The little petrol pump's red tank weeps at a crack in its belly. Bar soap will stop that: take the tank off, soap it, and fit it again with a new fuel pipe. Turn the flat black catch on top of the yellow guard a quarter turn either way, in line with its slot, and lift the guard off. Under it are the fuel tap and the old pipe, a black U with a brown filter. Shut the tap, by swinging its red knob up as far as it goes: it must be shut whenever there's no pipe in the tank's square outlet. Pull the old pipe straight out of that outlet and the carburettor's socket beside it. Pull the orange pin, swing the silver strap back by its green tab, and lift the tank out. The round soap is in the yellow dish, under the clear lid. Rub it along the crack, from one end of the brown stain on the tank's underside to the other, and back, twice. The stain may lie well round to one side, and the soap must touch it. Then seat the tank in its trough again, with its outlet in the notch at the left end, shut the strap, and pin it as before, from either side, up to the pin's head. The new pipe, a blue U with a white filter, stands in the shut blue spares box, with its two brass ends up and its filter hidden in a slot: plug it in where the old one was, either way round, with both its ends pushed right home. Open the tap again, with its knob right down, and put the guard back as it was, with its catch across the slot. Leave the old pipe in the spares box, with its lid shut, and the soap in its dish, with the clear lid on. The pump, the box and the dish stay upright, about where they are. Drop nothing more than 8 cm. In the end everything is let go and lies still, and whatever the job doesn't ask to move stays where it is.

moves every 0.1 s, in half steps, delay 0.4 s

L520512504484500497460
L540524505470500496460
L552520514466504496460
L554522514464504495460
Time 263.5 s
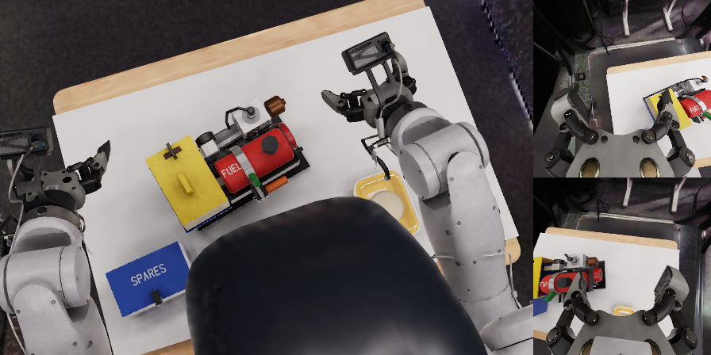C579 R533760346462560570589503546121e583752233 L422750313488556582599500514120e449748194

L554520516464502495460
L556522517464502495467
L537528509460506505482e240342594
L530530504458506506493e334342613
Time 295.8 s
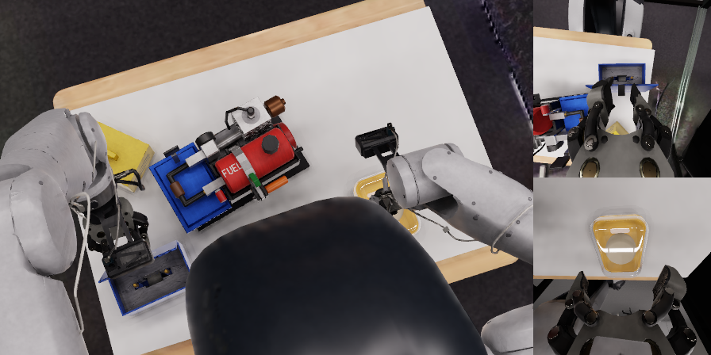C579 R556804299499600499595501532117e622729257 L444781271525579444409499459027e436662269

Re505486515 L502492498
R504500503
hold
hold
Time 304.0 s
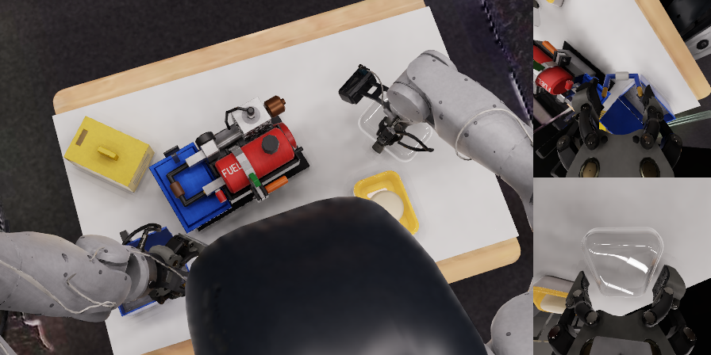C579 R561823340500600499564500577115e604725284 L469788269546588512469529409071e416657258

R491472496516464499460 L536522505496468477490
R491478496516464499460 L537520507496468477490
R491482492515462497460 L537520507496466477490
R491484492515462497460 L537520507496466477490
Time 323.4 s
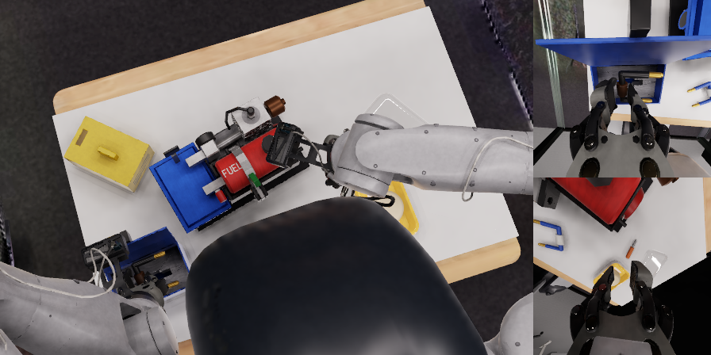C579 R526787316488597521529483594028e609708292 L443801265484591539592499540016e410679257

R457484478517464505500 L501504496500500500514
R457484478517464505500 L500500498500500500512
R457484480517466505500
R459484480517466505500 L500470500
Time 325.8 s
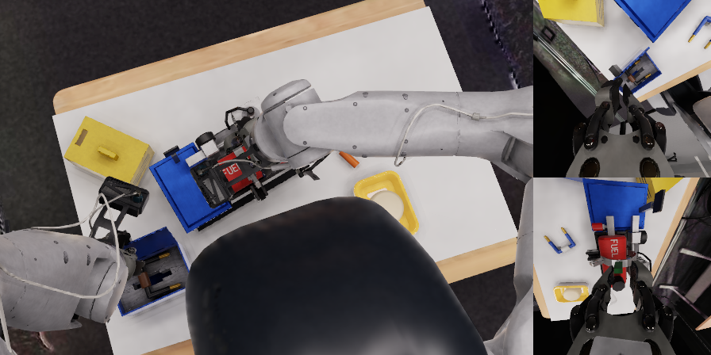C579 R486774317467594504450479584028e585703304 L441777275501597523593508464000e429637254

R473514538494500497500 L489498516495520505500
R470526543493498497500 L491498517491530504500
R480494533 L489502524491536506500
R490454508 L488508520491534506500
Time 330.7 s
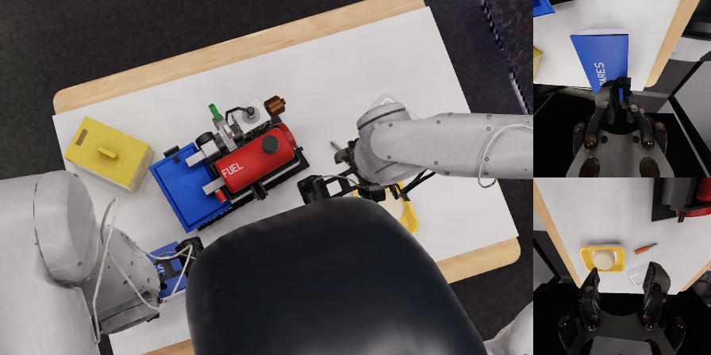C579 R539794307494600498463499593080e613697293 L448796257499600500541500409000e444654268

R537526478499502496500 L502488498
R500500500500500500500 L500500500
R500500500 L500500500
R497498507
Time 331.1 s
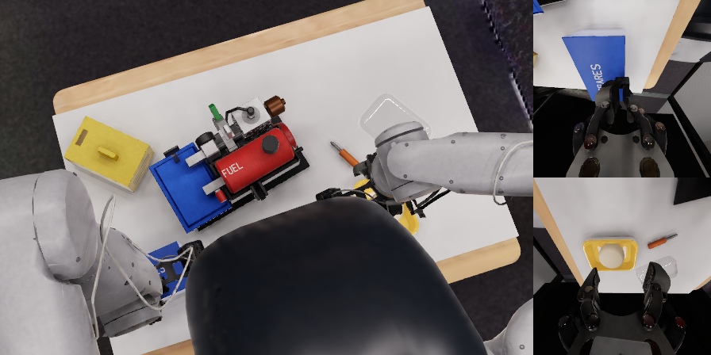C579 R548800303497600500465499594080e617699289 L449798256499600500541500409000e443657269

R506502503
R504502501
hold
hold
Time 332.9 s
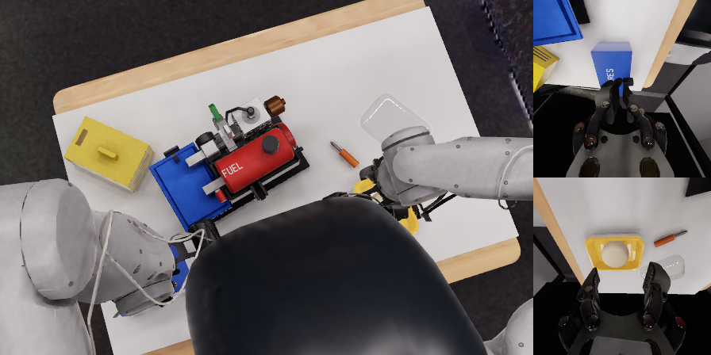C579 R550802302497600499466500594080e619699288 L456787264499600499543499410004e446645265

L551480556500498498500
L546480557
L548480558500498498500
L547478556
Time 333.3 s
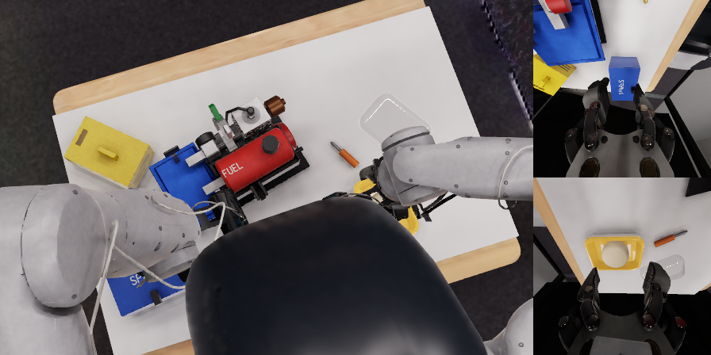C579 R550802302497600499466500594080e619699288 L464783275498600500545501410039e448643264

L547480556500498498500e501512506
L547480556e499516508
L549482552500496498500
L549482552
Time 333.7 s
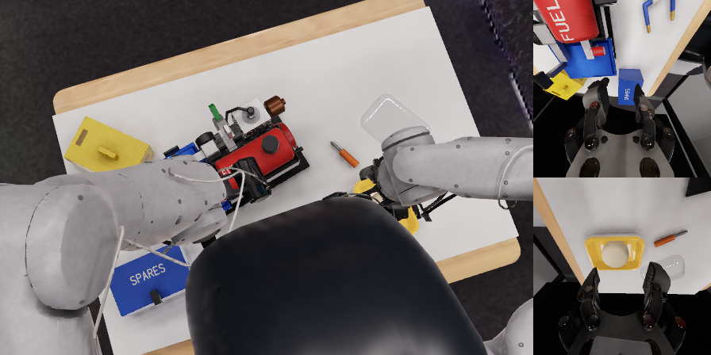C579 R550802302497600499466500594080e619699288 L473779287499600500546500411039e450643264

L551482552500498500500
L549482554e504528513
L549484552500498498500e499534514
L548486548
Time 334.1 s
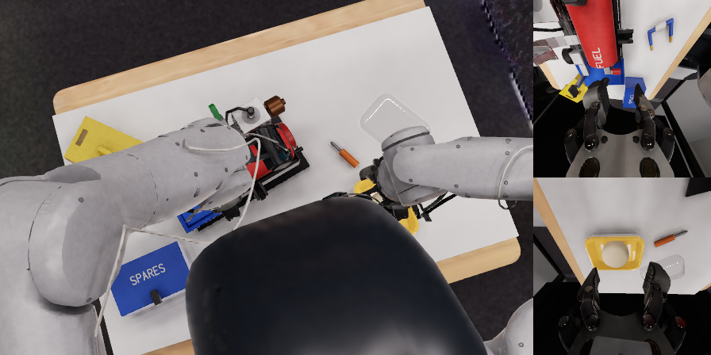C579 R550802302497600499466500594080e619699288 L481775298499600500548500412039e452646266

L543488543498498498500
L533494531
L526502525e498534512
L523506519498498500500e492538513
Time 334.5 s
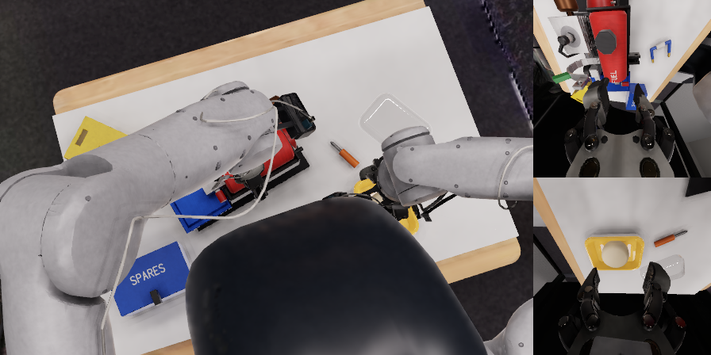C579 R550802302497600499466500594080e619699288 L490771309499600501550501413039e454650268

L522508514
L518506514
L515506509
L515506509e493524505
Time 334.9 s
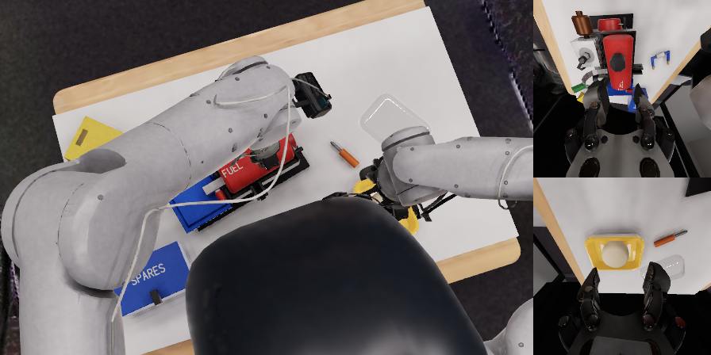C579 R550802302497600499466500594080e619699288 L495770316499600500550501414039e456655270

L513506507e491528506
L515506507
L513504507
L508502501
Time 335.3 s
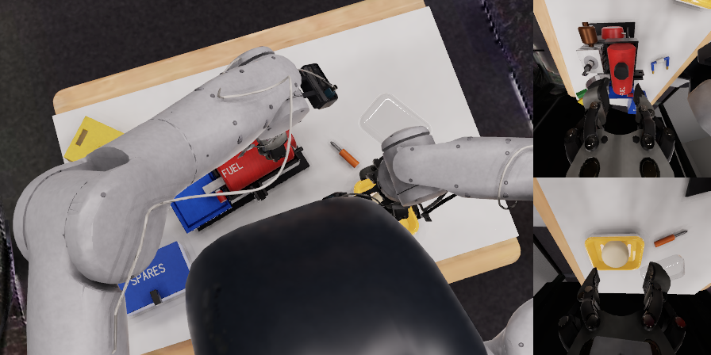C579 R550802302497600499466500594080e619699288 L497770319499600500551501414039e457659271

L505502497e494508501
L505502497
L505502497
hold
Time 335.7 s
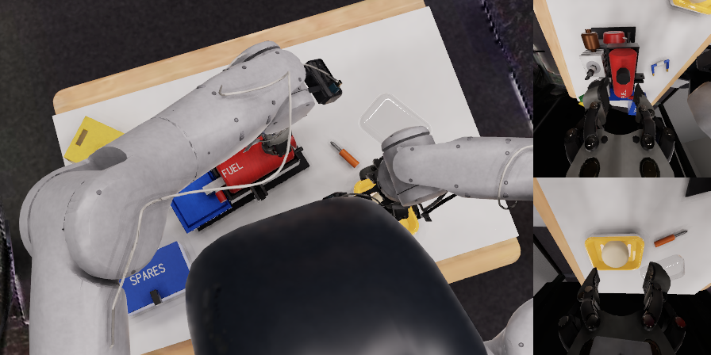C579 R550802302497600499466500594080e619699288 L499771321499600500551501414039e456664272

hold
hold
R509520496502500498500 L499528496
R518538491503500496500 L497554495500498498500
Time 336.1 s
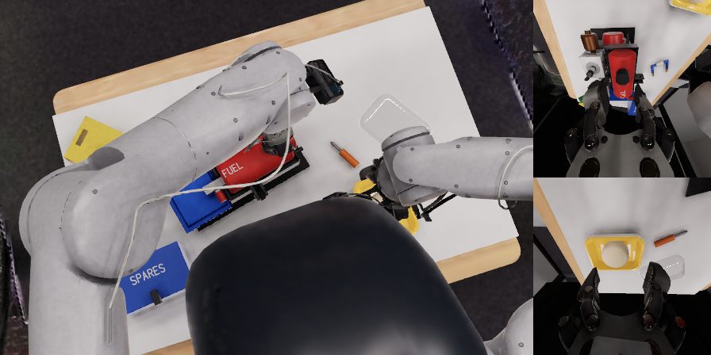C579 R550802302497600499466500594080e619700288 L500771320499600500551500414039e456665272

R528556483499502494500 L497566493
R528564483 L497560495
R519560487 L498540498e495542503
R508552491 L500524498e489534502
R498534498 L504510499498498500460
R498520498 L502504498498500500460
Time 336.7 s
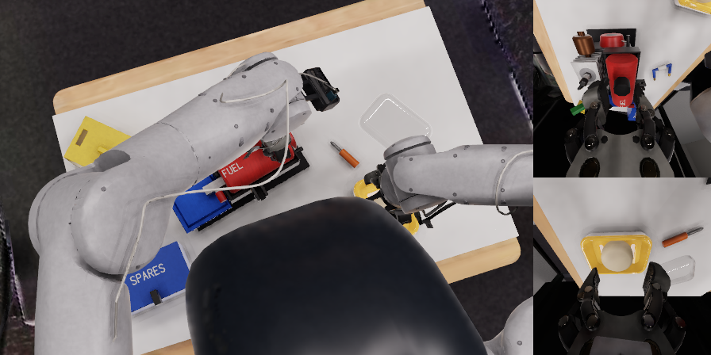C579 R553810301499600501466499594080e618702288 L499780320500600500552500415039e456670273

R498508498502500498460 L502500498500500500471
R500504498502500498460 L502500498500500500471
R498502498500500500460 L502500498500500500471
R498500498500500500460
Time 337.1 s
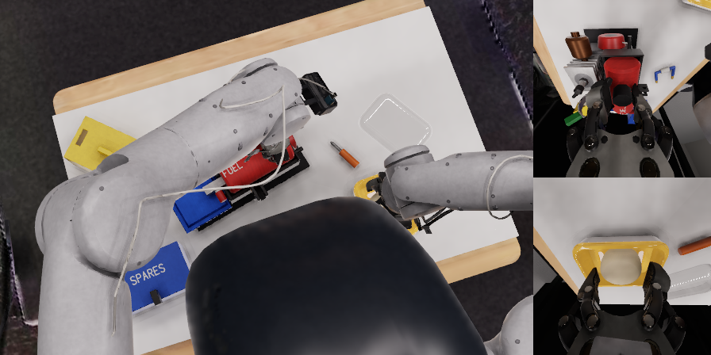C579 R555818300500600500466500594080e616705288 L499785320500600500552500415030e456676273

R498500498500500500460
R498480498
R498460498
R498450500 L502480498e482498501
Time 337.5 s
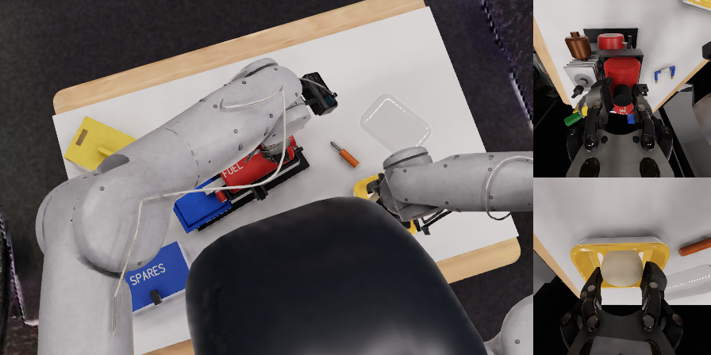C579 R555819300501600501467499594070e615706288 L499785320499600500552500415030e456676273

R495446503 L502460498e476486500
R495466503e514494488 L502454500
R495486505e508502491 L499460504
L497466506
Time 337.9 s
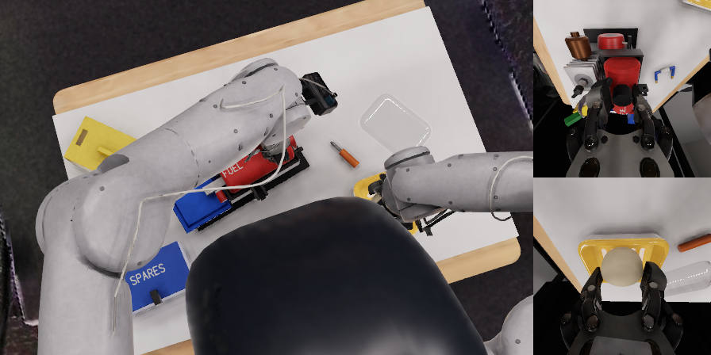C579 R556815299501600501466500594070e617704287 L499784320499600500552500415030e455676273

L497478504
L497482504
L498482502
L499480504
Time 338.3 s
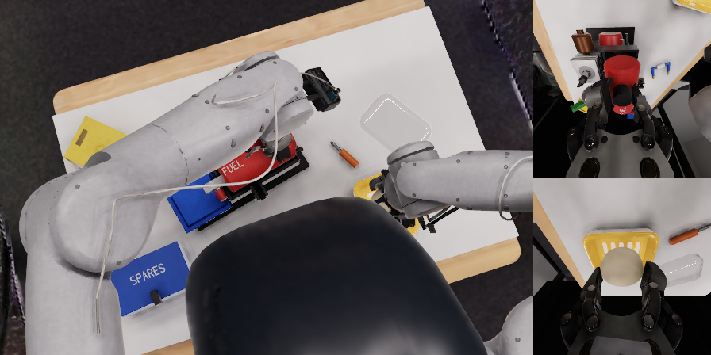C579 R555809300501600501467499594070e619703286 L500777319500600499552500415030e452672273

L499482504e486500499
L497484504e484502499
L500486500
L500490500
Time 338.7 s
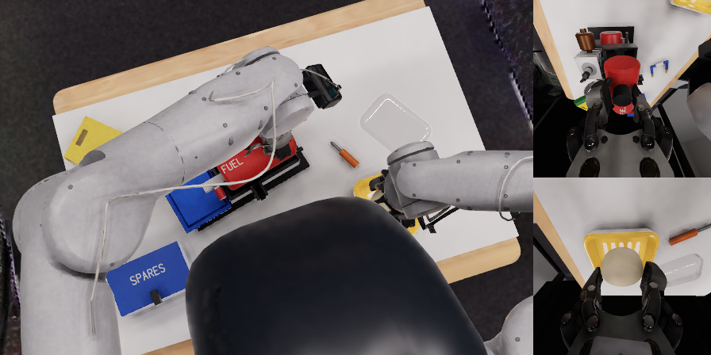C579 R555809299501600501467499594070e619703286 L500773319500600499552500415030e451670273

L500492502
L498494502
L498496502
L497498504
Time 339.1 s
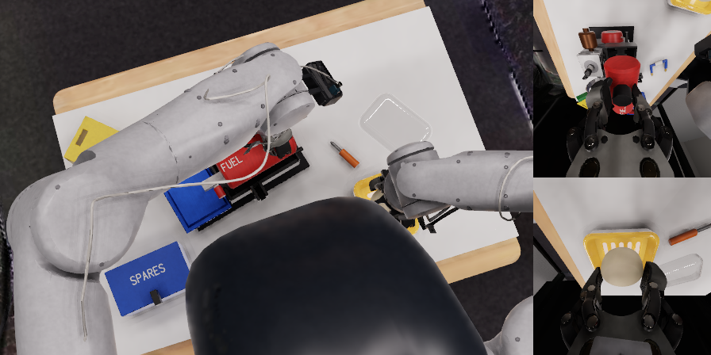C579 R555809299501600501467499594070e619703286 L500771319500600499552500415030e450670272

L497498504
L497498504
hold
hold
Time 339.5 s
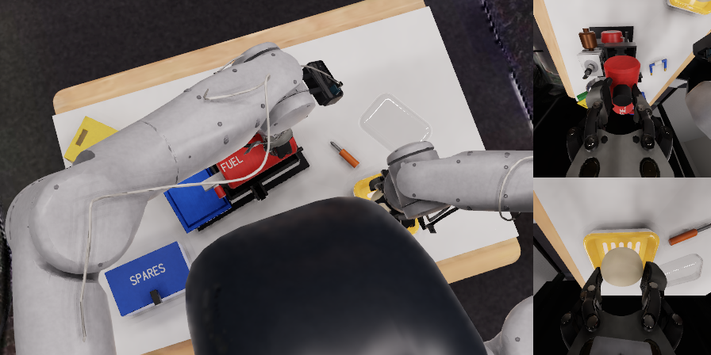C579 R555809299501600501467499594070e620702285 L500770320500600499552500415030e448669272

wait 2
R486484501493500515490 L496490489507502485490
R471466503488500530490 L494482479513506472490
R470456511489504537490 L487476473514506468490
R470456511489504537490 L491476472512506468490
R470456511489502537490 L491476472514506468490
R469456513489504535490 L491476470514506468490
R473458515489504535490 L492476468514504466490
R471456513489504537490 L489478470512504468490
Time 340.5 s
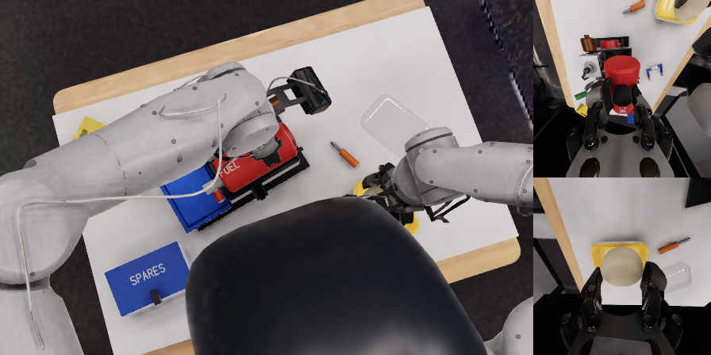C579 R549803299480598492466500594070e625699282 L498767316518598508549498413030e434665268

R471458513489504537490 L489480470512506468490
R470458511489502537490 L490482468512506468490
R472460509487502534490 L490484466512504468490
R472460509487504534490 L492482468513504466490
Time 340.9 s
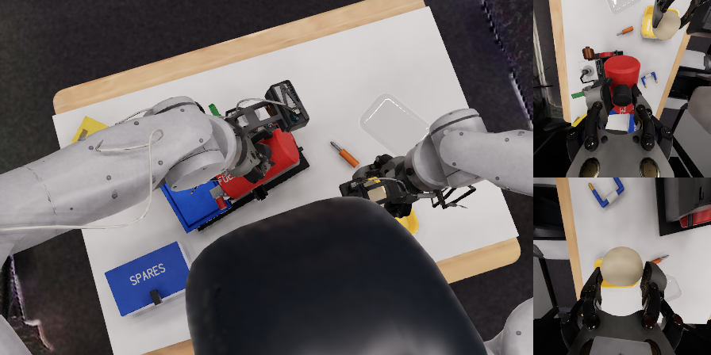C579 R541793300454588484467500594070e629696278 L497761311542589517545497411030e417664260

R470460511487504534490 L490482468513506466490
R468460508487502536490 L488482467512506468490e460518454
R466460508489502537490 L490484468512504468490e465520457
R471464505487502534490 L491484470512504470490
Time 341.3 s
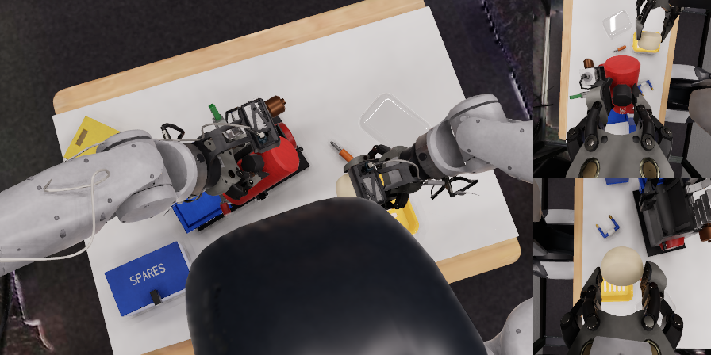C579 R534784301432570478468499595070e630695276 L496757306562575524540497408030e404667250

R481480503492500521490 L494494479506502481490
R483484503495500517490 L495494481505502485490
R481478505494500519490 L497488481506504481490
R483480505495502517490 L495492481505502483490
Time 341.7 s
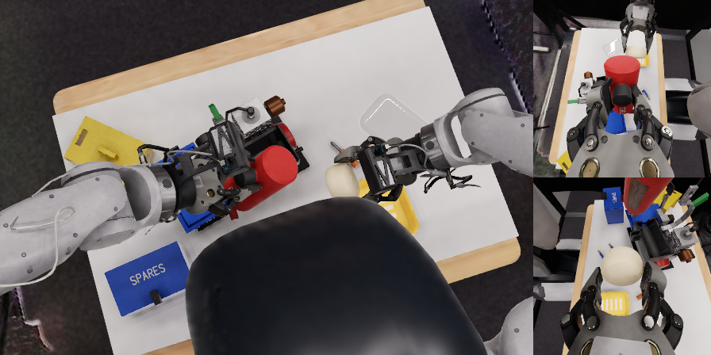C579 R527775302416548474470500595070e629697277 L494752301579555528535498406030e396671241

R485484503495502515490 L496494487505502487490
R491492502497500507490 L500498492501500492490
R497500504 L498498491501500492490
L498492489504502489490
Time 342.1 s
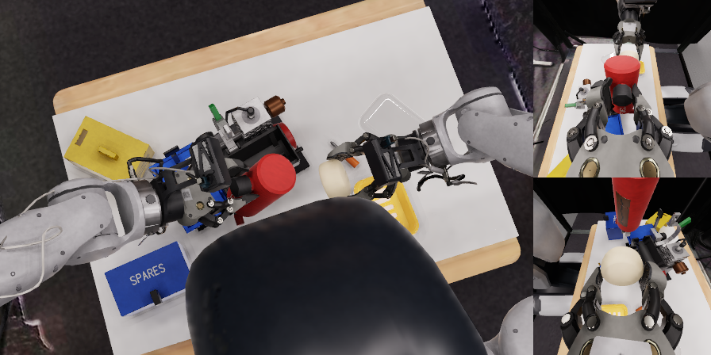C579 R524770303410535472470500595070e627699279 L493750297586543528532498405030e393674236

L496492487505502487490
L496494487505502485490
L496494487505502485490
L498500491501500492490
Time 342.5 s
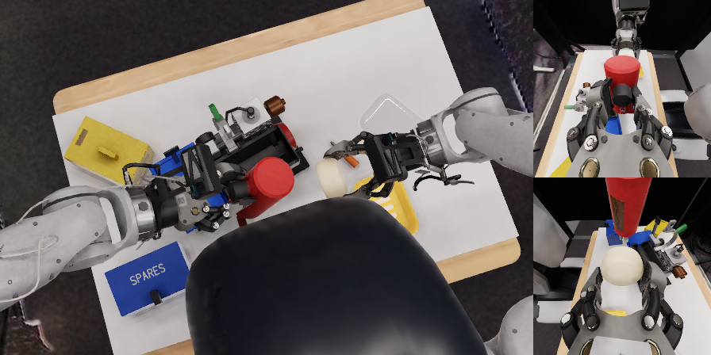C579 R523769303409530471470501595070e626700279 L492748296589536529531499405030e391676234

L499502496
hold
hold
hold
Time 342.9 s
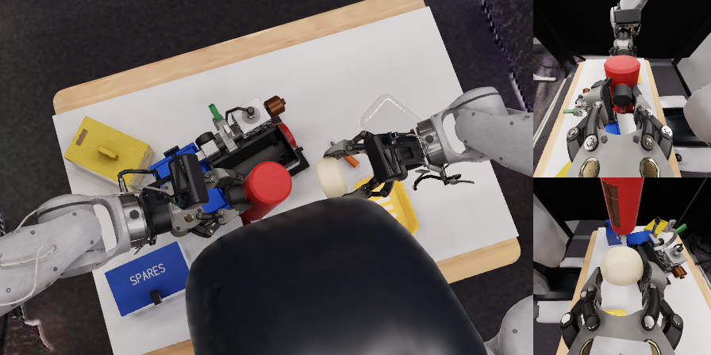C579 R523769303409530471470501595070e626700280 L492746294592527529530500404030e391679232

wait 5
R489496496494508511490 L505496505500494512490
R479490494488514520490 L510492512501486527490
R476496487483516523490 L515482515502484531490
R476498487481516523490 L515480515503484529490
R478500486482516521490 L515480515503486529490
R476498487481516523490 L517480515500486531490
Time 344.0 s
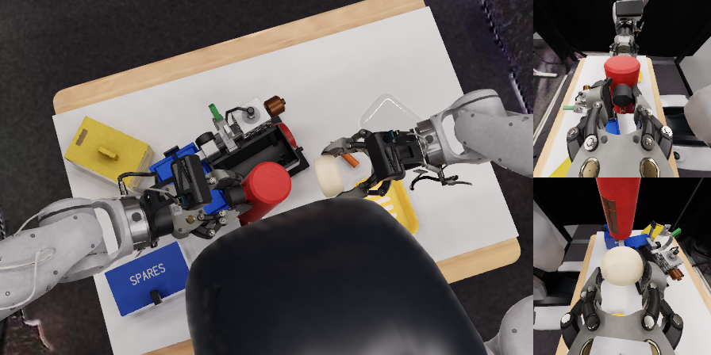C579 R521767304406524474474501597070e626701280 L492748294589533532534501406030e390678231

R476498485481514523490 L517480515502486531490
R474498485482514521490 L520480514503486529490
R478496488487510514490 L515486507501494516490
R481494490495506507490 L510490502
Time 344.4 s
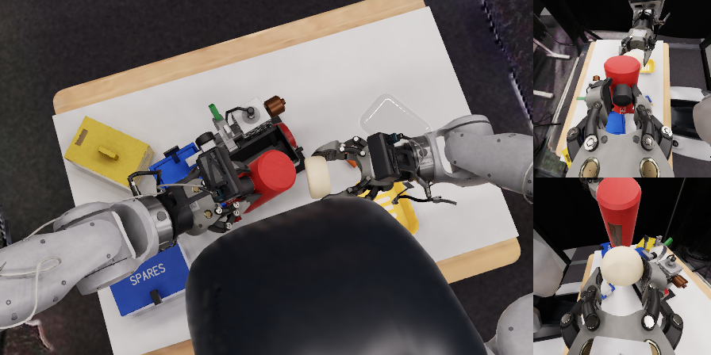C579 R516765303401504485485508599069e624706280 L493746298574551543545510411030e391671232

R483490495497504506490 L500496502
R485490495 L500498502
R487492495497500504490
R488494498
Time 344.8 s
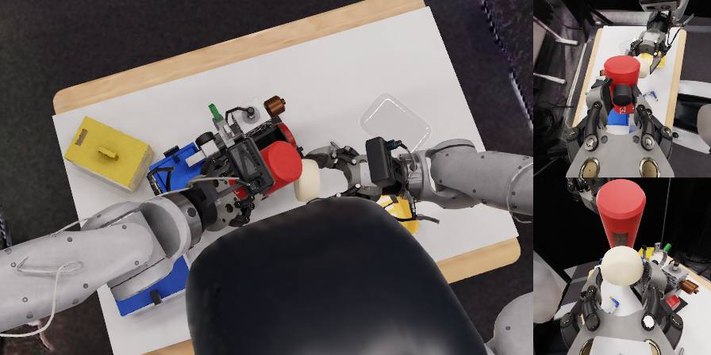C579 R511763301401491493492516598069e621710280 L496743300562562549550517415030e394666237

R488494498
R490494498
R492494499
R496496499
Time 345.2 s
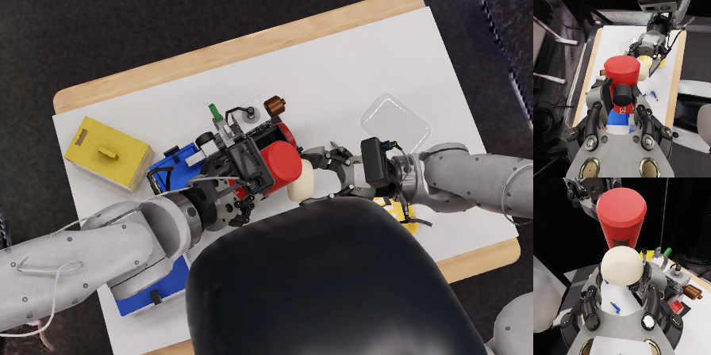C579 R509761301401488495493517598069e620711280 L496743300562562548550517415030e394666237

hold
hold
hold
R496500499
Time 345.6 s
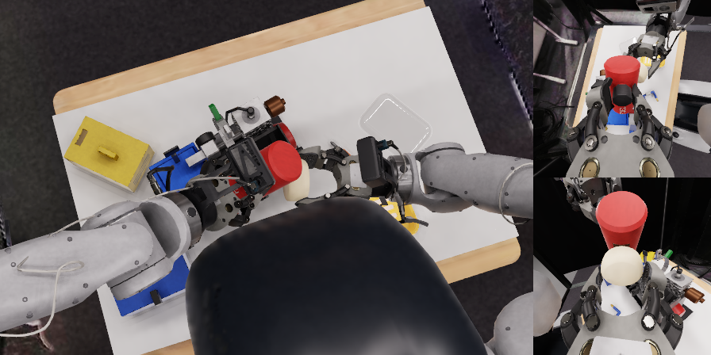C579 R507760301401488495493518598069e620712280 L496743300562562549549517415030e394666238

R496498499
R494496499
R494494499
R500500500
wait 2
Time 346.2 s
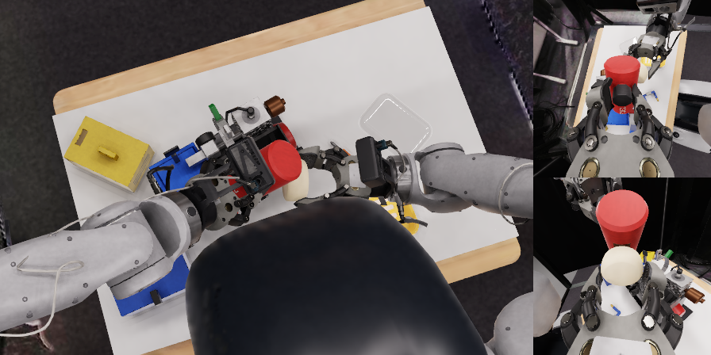C579 R507760301401488495493518598069e620712280 L496743300562562549549518415030e394666238

hold
hold
R487514495
R475526493498502498490
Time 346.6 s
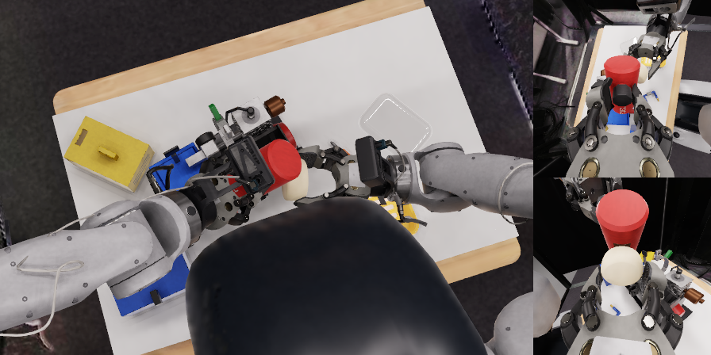C579 R507760301401488495493518598069e620712280 L496743300561562549550518415030e394666238

R469532490
R468532488
R470528488
R474522489
R479518492
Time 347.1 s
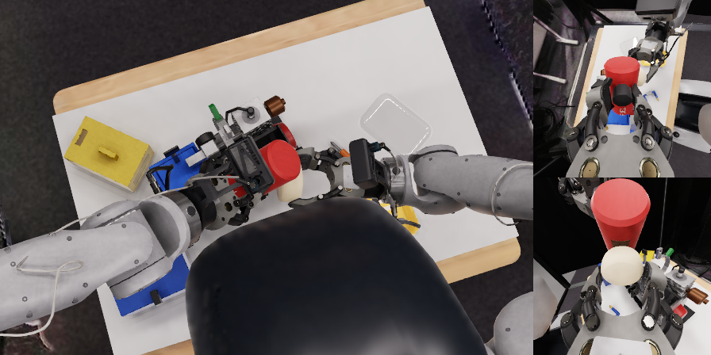C579 R504764301401489496494518598069e618714281 L496743300561562549550518415030e394666238

R487510493
R489508494
R489510496
R487510495
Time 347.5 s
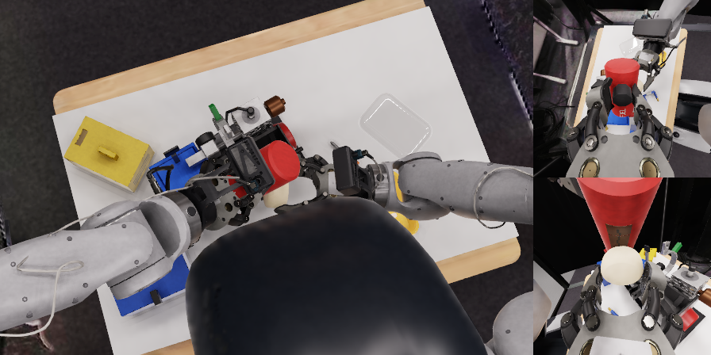C579 R499769300401489496494518598069e613718282 L496743300562562549549518415030e394666238

R489510494
R489510494
R489510494
R493506497
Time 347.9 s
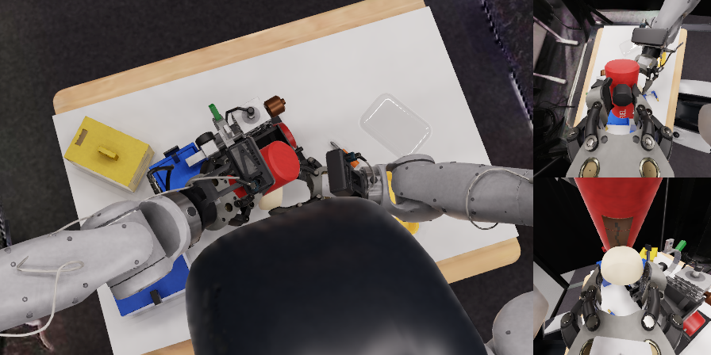C579 R497770299401489496494518598069e611720283 L496743300562562549549518415030e394666238

R498502498
hold
hold
R510488500
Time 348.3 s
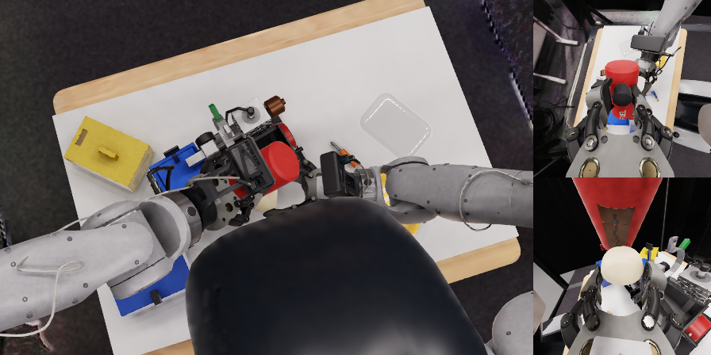C579 R495772298401489496494518598069e609722283 L496743300562562549549518415030e394666238

R522476504
R529470507
R531468510
R530466512
R530466512
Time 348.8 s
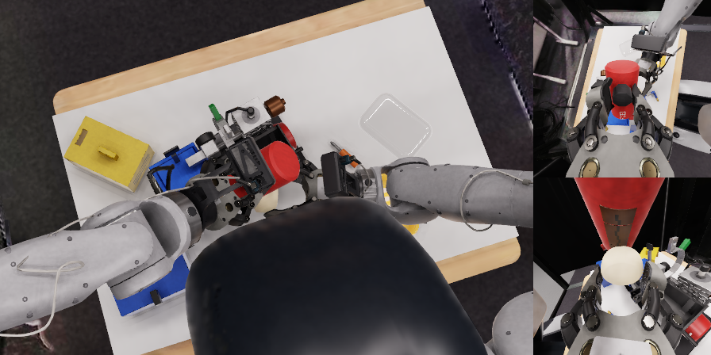C579 R496771298401489496494519598069e610721283 L496743300562562549549518415030e394666238

R530466512
R530466512
R505492505
R480516500
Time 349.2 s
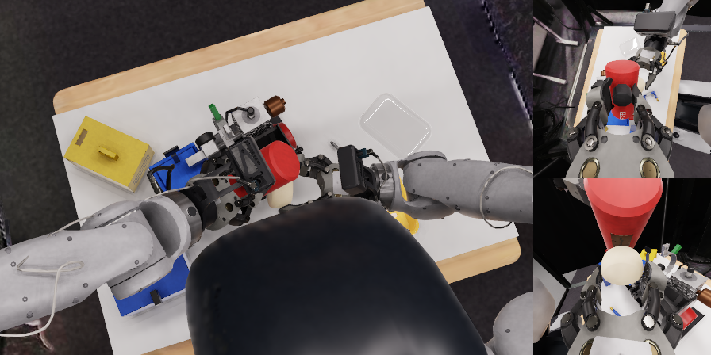C579 R502765299401489496494519598069e616716282 L496743300562562549549518415030e394666238

R467530494
R463532489
R464532487
R464532487
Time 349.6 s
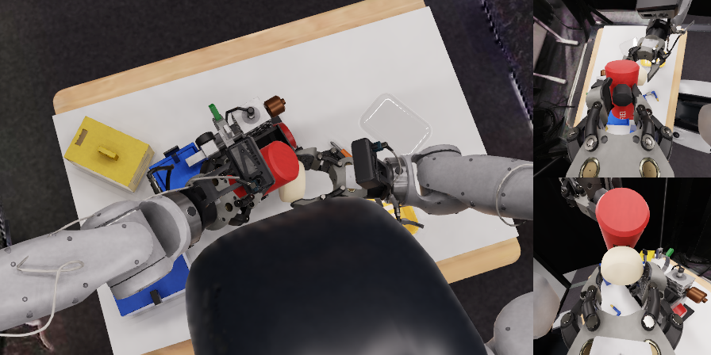C579 R505762301401489496494518598069e619713281 L496743300562562549549518415030e394666238

R463532489
R463534489e466538496
R491508494e494516491
R518482501
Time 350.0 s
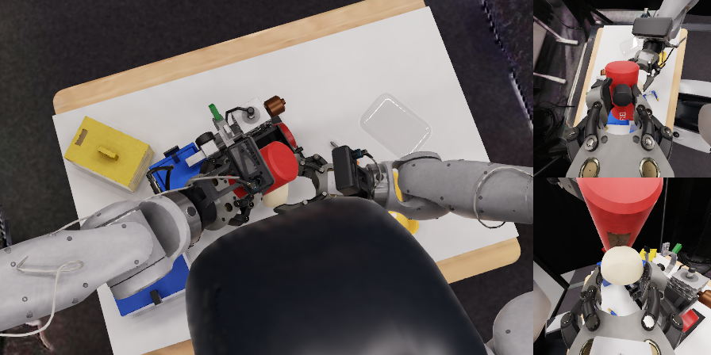C579 R498769300401489496494518598069e613719282 L496743300561562549549518415030e394666238

R533468508
R534466513
R534466513
R534466513
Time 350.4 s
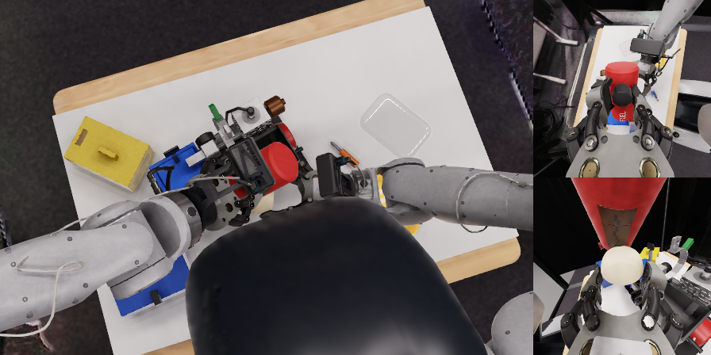C579 R494772298401489496494519598069e609722282 L496743300562562549549518415030e394666238

R532466512
R534464513
R507490505
R480516500
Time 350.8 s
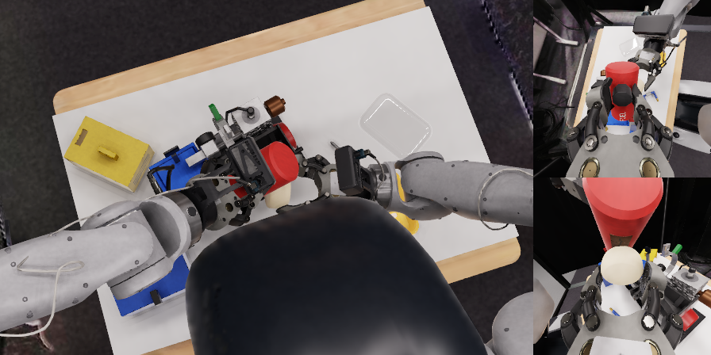C579 R501766299401489496494519598069e616717281 L496743300562562549549518415030e394666238

R465530493
R461530489
R462530487
R462532487
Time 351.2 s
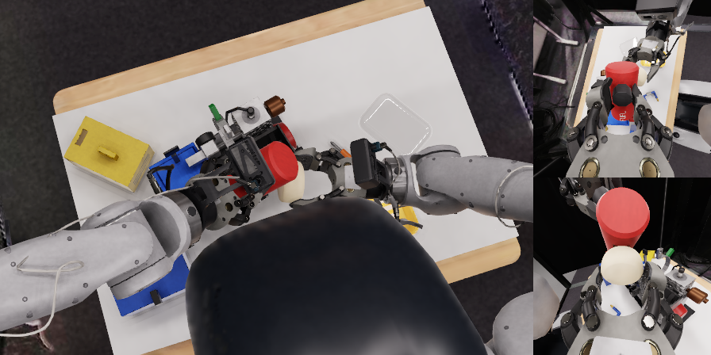C579 R504763301401489496494518598069e619714280 L496743300562562549549518415030e394666238

R462532487
R463532489
R491508494e493516493
R518484501e521494488
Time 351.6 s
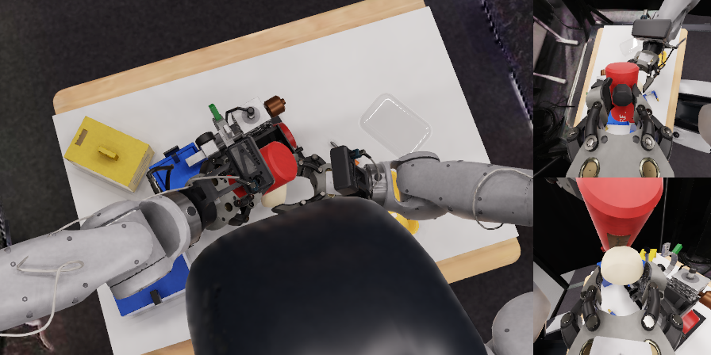C579 R497769300401489496494518598069e613720281 L496743300561562549549518415030e394666238

R533472508
R533470510
R533470510
R533470510
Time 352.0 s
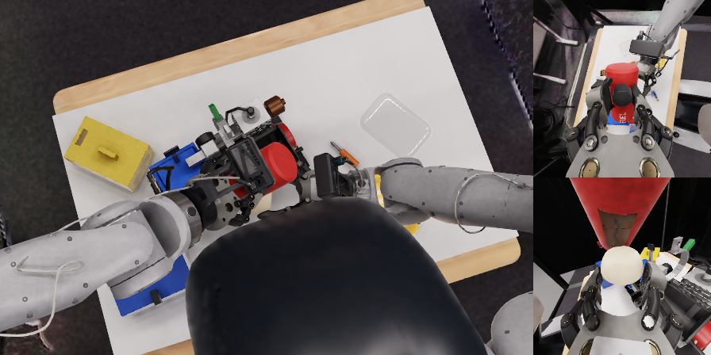C579 R493773298401489496494518598069e609724281 L496743300562562549549518415030e394666238

R533468510
R533468510
R521478510
R509490508
